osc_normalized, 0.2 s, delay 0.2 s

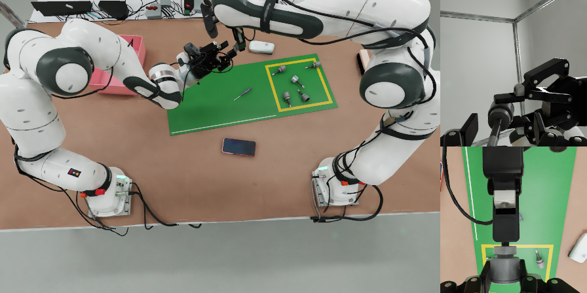R 427 -83 382, 4 -26 -96, 99 17 -1, 33. L 425 -46 366, 14 -83 54, -9 53 84, 64. Camera -174 26 1018, 31 -2 -95, -4 -100 1

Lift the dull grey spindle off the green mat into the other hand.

[-0.006, 0.021, -0.014, 0.000, 0.000, 0.000, 0.99, -0.002, -0.001, -0.001, 0.000, 0.000, 0.000, -0.44]
